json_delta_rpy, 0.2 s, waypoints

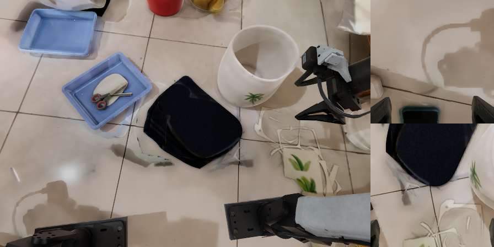R 263 -312 265, 4 46 -89, 91 -38 -15, 98. L 69 483 120, 0 -2 -100, 10 -99 2, 72. Camera 115 -1 621, 30 -9 -95, -11 -99 6

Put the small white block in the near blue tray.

{"right": {"rotation": {"roll": 0.0, "pitch": 0.1, "yaw": 0.0}, "grip": 1.00}, "left": {"position": {"x": -33.5, "y": 24.5, "z": 4.9}, "rotation": {"roll": 1.1, "pitch": 0.4, "yaw": 3.6}, "grip": 0.78}}
